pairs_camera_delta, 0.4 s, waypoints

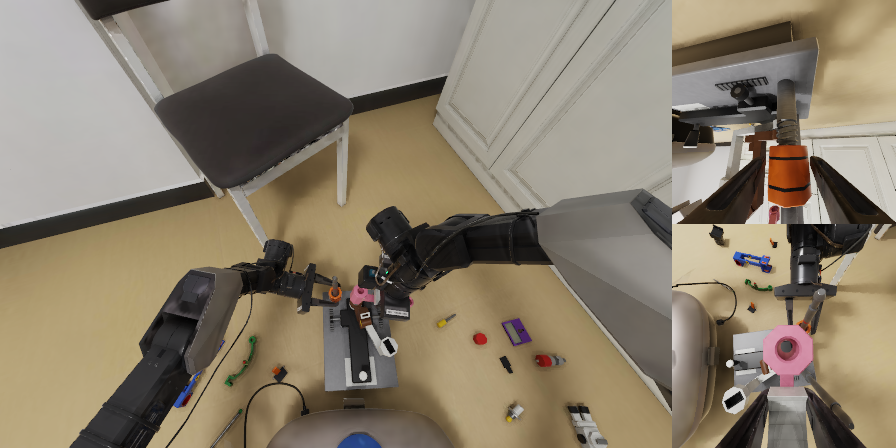R 90 153 527, -21 52 83, 7 -83 55, 30. L -4 183 657, 92 27 27, 10 -86 50, 43. Camera 823, 0 -51 -86

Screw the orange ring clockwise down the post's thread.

R: position x=+0 y=-1 z=+1 rotation rx=+0.1 ry=+0.0 rz=+0.1 grip=-16 | L: position x=+3 y=-5 z=-1 rotation rx=+1.0 ry=-5.6 rz=-9.2 grip=-1
